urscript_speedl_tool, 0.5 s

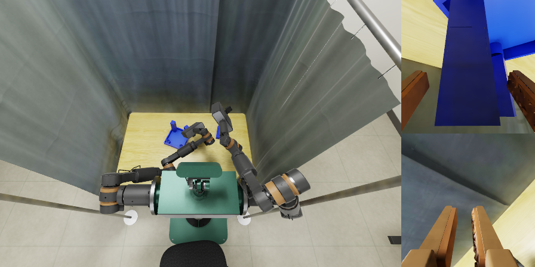R 120 786 592, 3 38 93, 55 77 -33, 10. L -85 1116 639, -40 77 50, -78 -1 -62, 54. Camera 1233, 1 88 48, 100 -1 0

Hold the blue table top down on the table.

speedl(in_tool([0.000, 0.000, 0.000, 0.00, 0.00, 0.00]), a=5) # right
rq_move(219) # right
speedl(in_tool([-0.108, 0.008, -0.035, -0.13, 0.09, -0.61]), a=5) # left
rq_move(65) # left
